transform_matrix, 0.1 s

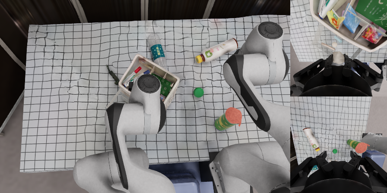R 321 -245 297, -5 -1 -100, -100 -3 5, 85. L 204 159 223, -6 15 -99, -9 -99 -14, 36. Camera -61 141 1352, 29 -2 -96, -6 -100 0
right matrix: 0.028 -0.999 -0.046 0.321 -1.000 -0.028 -0.011 -0.245 0.010 0.046 -0.999 0.297; gripper: 0.085
left matrix: 0.994 -0.094 -0.062 0.204 -0.084 -0.986 0.147 0.159 -0.075 -0.141 -0.987 0.223; gripper: 0.036

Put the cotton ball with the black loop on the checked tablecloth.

left matrix: 0.993 -0.097 -0.063 0.201 -0.087 -0.985 0.151 0.159 -0.077 -0.144 -0.987 0.235; gripper: 0.009
